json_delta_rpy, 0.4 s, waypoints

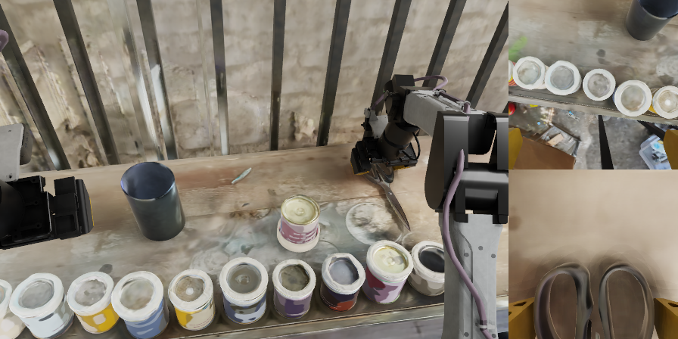R 515 -364 15, 30 -3 -95, -10 -99 0, 73. L 271 259 304, 47 1 -88, 1 -100 0, 94. Camera -73 84 679, 69 -18 -70, -26 -97 0

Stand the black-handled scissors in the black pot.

{"right": {"position": {"x": 1.2, "y": 38.1, "z": 73.6}, "rotation": {"roll": -1.4, "pitch": -4.3, "yaw": 1.7}, "grip": 0.34}, "left": {"position": {"x": 0.0, "y": -0.1, "z": 0.0}, "rotation": {"roll": -0.1, "pitch": 0.0, "yaw": 0.1}}}
